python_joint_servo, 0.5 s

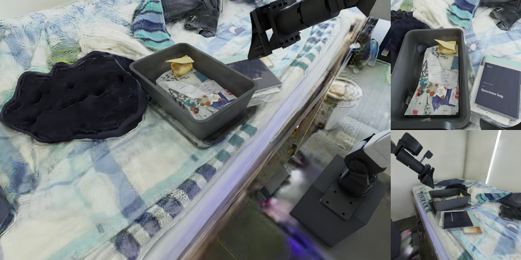R joints -2 73 72 -40 -2 3, 346 -7 267, 76 0 -65, -5 -100 -6, 74. Camera 63 497 612, 47 -45 -76, -69 -73 0
arm.servo_j([-0.039, 1.279, 1.261, -0.693, -0.027, 0.054])
arm.gripper.move(0.074)

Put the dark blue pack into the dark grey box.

arm.servo_j([-0.210, 1.367, 1.181, -0.545, -0.144, 0.399])
arm.gripper.move(0.068)
